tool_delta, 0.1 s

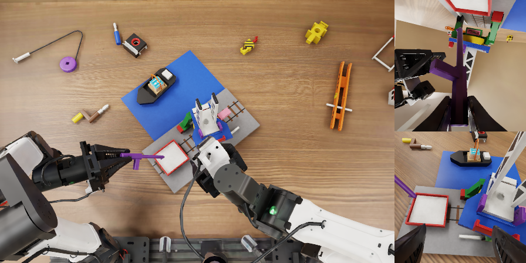R 8 758 187, -51 55 66, 75 -9 65, 63. L -176 744 182, 92 23 33, -38 22 90, 14. Camera 890, -1 95 31, 100 1 0

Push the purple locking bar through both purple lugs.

R489519494485501516503 L500500500500500500486
